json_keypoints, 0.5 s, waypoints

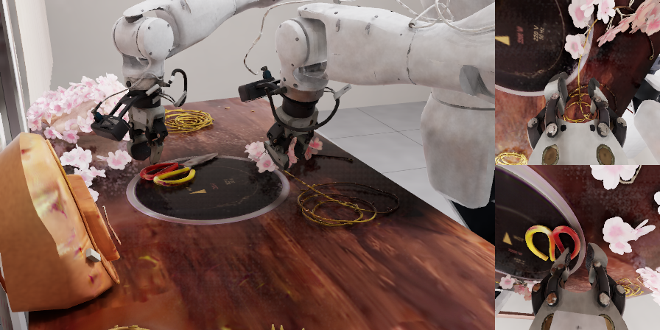R 535 -292 30, 3 2 -100, 49 -87 0, 30. L 311 -104 68, -3 -35 -94, -98 -18 10, 37. Camera 747 725 438, -36 -85 -38, -92 39 0
{"right": {"points": [531.1, -294.8, 150.3, 522.9, -270.6, 30.5, 547.2, -313.9, 30.4]}, "left": {"points": [315.4, -62.2, 179.8, 283.7, -109.4, 70.4, 339.1, -99.4, 64.7]}}

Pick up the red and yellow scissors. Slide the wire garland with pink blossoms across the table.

{"right": {"points": [530.5, -293.4, 134.7, 521.3, -269.5, 14.8, 545.8, -313.1, 14.7]}, "left": {"points": [312.6, -62.0, 154.8, 281.7, -109.5, 45.3, 336.4, -99.5, 39.8]}}
